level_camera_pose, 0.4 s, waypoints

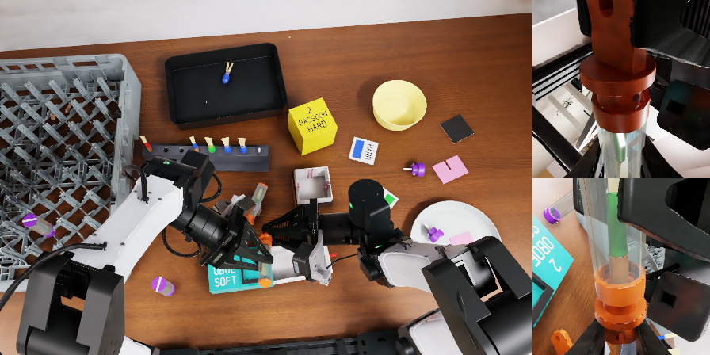R -3 786 198, -99 17 0, -15 -86 49, 20. L -17 751 139, 81 42 -41, 57 -72 39, 21. Camera 915, -1 93 36, 100 1 0
R499697299401517500485414549020 L496688285581542459557428539021

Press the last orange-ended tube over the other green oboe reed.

R499697300401517501485414549016 L496689287581542459557428538000
